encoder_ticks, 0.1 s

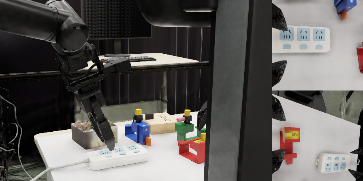R joints 13 -64 41 -112 3 1 39, 147 -153 81, -8 64 -77, 99 13 1, 60. L joints -27 55 -78 -125 4 54 -29, 215 122 63, -1 -32 -95, -100 3 0, 63. Camera -599 405 400, 89 -40 -21, -41 -91 0
2197,1320,2517,775,2079,2056,2489,60,1739,2674,1156,630,2098,2660,1714,63

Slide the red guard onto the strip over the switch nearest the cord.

2195,1326,2519,780,2084,2057,2490,60,1774,2757,1191,724,2140,2411,1723,92
